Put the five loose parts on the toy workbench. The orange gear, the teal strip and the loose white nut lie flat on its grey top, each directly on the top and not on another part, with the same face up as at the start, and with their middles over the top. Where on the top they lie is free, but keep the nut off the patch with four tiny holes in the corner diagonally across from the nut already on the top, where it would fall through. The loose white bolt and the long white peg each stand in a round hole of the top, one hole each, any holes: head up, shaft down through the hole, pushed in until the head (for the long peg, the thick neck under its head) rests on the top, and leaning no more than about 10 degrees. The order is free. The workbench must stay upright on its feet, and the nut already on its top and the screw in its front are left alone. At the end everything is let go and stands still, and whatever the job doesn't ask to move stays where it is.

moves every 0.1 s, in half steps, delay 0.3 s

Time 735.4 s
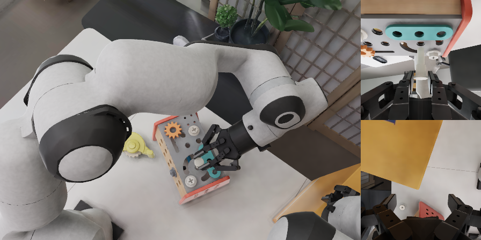C570 R572670255504600507448508415085e505598149 L513699292426559467540499408024e461606290

hold
L502506499499500503490
L502510499497500503490
L504510499
L504510501
L503506501
L502512499
L502514499
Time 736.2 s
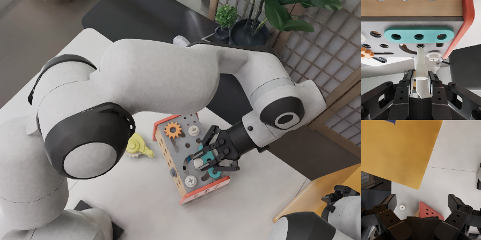C570 R572670255504600507448508415085e505598149 L513701292425557466540499408024e462607291

L502518499
L502516499
L502514499
L502514499
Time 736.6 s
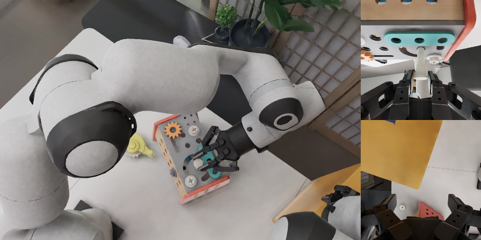C570 R572670255504600507448508415085e505598149 L513703292425557466540499408024e462607292

L502514499
L502514499
L502514499
L503516501
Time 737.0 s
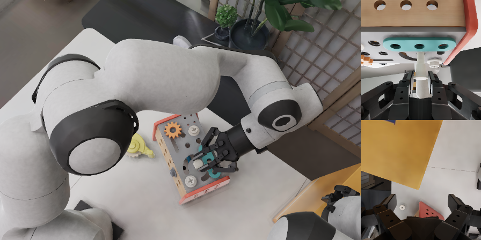C570 R572670255504600507448508415085e505598149 L513705292425557466540499408024e463608293

L502514499
L502514499
L502514499
L504514499
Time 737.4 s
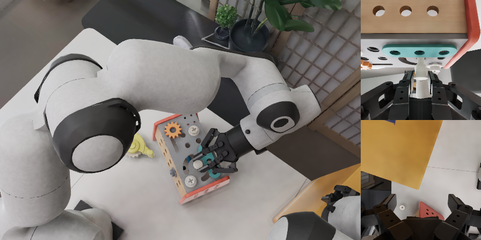C570 R572670255504600507448508415085e505598149 L513707292425557466540499408024e463609294

L504514499
L502512499
L500500500
hold
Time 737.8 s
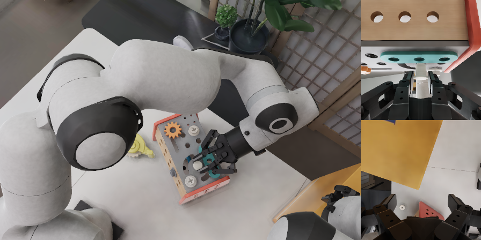C570 R572670255504600507448508415085e505598149 L513710292425557466540499408024e464610295

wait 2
L500500500500500500516
L500500500500500500516
L500500500500500500516
L500500500500500500509
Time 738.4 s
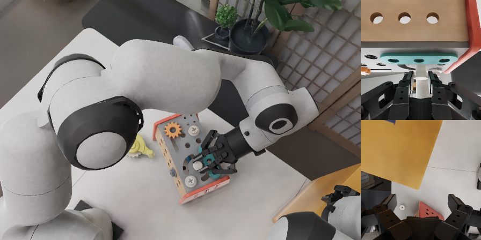C570 R572670255504600507448508415085e505598149 L513710292425557466540499408024e464610295

hold
hold
hold
L511486507502502495500
